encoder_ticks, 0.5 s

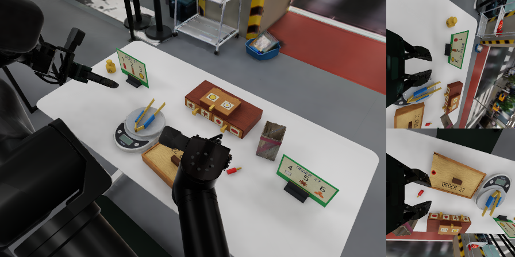R joints -3 -58 30 -130 32 31 52, 412 -202 82, 44 28 -85, 85 17 50, 48. L joints 16 48 9 -127 87 49 31, 429 263 112, 66 -25 -71, -5 -96 28, 32. Camera 5 -475 805, 50 41 -76, 64 -77 0
2015,1384,2395,570,2414,2403,2641,48,2226,2596,2152,608,3040,2601,2404,32

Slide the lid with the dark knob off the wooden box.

2281,1601,2276,410,2346,2653,2385,53,2439,2610,2245,747,2565,2250,1932,30
